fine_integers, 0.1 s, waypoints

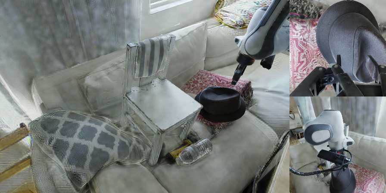R 426 -225 299, 7 -3 -100, -11 99 -4, 47. Camera 267 587 865, 52 -52 -68, -74 -67 -5
42585,-22498,29859,-1663,30673,-559,4713

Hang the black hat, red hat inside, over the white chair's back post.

42313,-22550,30420,-1661,30648,-603,4804
